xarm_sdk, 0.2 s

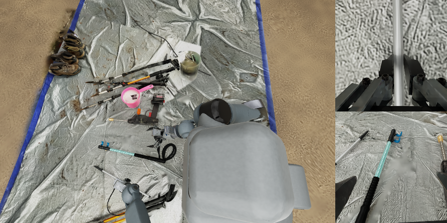R 298 -213 234, 81 10 -58, 13 -99 1, 101. L 460 61 14, 39 -16 -90, -39 -92 0, 13. Camera 147 25 1329, 3 -37 -93, -100 -7 0
right.set_servo_cartesian([298.3, -212.8, 233.5, 178.9, -54.5, 8.4])
right.set_gripper_position(850)
left.set_servo_cartesian([459.6, 60.5, 13.8, -180.0, -25.2, -22.8])
left.set_gripper_position(106)

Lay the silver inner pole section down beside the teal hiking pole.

left.set_servo_cartesian([459.6, 61.4, 21.8, -179.9, -25.2, -22.8])
left.set_gripper_position(1)
